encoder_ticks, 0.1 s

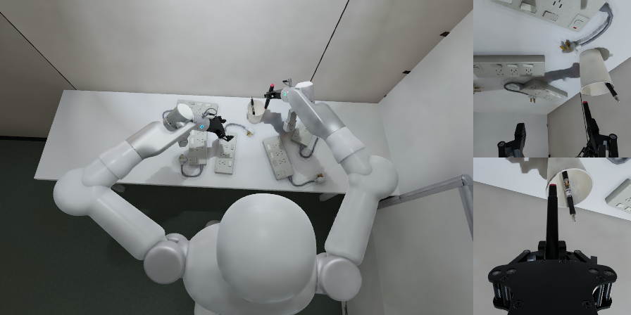R joints 105 17 -109 -51 -57 -47 8, 678 -44 243, 54 36 -76, -45 89 10, 15. L joints -119 52 116 -97 96 -41 30, 487 128 243, 30 -55 -78, 88 48 0, 71. Camera 42 57 1132, 35 2 -94, 10 -99 2
3245,2242,803,1463,1394,1517,2142,15,692,2645,3368,943,3143,1581,2388,71

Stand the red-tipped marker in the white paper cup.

3237,2206,807,1499,1397,1516,2142,0,692,2645,3368,943,3143,1581,2388,71
